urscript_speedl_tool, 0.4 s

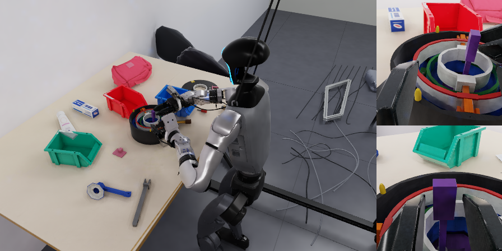R -129 776 1028, -84 3 -55, -55 -1 84, 26. L -116 766 946, -60 2 80, 80 -3 60, 54. Camera 881, 0 64 77, 100 0 0

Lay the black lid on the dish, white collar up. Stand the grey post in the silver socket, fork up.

speedl(in_tool([0.034, 0.049, -0.128, -0.24, -0.12, 0.06]), a=5) # right
rq_move(6) # right
speedl(in_tool([-0.080, -0.146, -0.103, -0.52, -0.67, 0.43]), a=5) # left
rq_move(123) # left
